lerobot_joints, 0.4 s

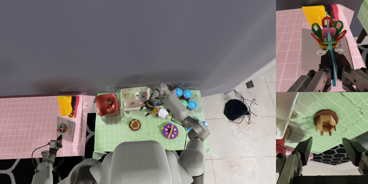R joints -28 65 -17 73 160 -8 87, 389 -43 170, -34 42 -84, -79 -62 1, 60. L joints 97 -38 -26 -53 -58 -25 31, 252 633 97, 79 -3 -61, -4 -100 0, 4. Camera 69 -4 1486, 36 0 -93, -4 -100 -1
{"right_j1.pos": -28.3, "right_j2.pos": 65.1, "right_j3.pos": -16.6, "right_j4.pos": 73.2, "right_j5.pos": 160.1, "right_j6.pos": -8.4, "right_j7.pos": 87.5, "right_grip.pos": 60, "left_j1.pos": 97.0, "left_j2.pos": -37.8, "left_j3.pos": -26.3, "left_j4.pos": -53.4, "left_j5.pos": -58.4, "left_j6.pos": -25.5, "left_j7.pos": 31.1, "left_grip.pos": 4}

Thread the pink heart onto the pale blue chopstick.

{"right_j1.pos": -28.3, "right_j2.pos": 65.1, "right_j3.pos": -16.6, "right_j4.pos": 73.2, "right_j5.pos": 160.1, "right_j6.pos": -8.4, "right_j7.pos": 87.5, "right_grip.pos": 59, "left_j1.pos": 95.0, "left_j2.pos": -38.4, "left_j3.pos": -25.7, "left_j4.pos": -50.6, "left_j5.pos": -58.3, "left_j6.pos": -25.3, "left_j7.pos": 32.7, "left_grip.pos": 0}
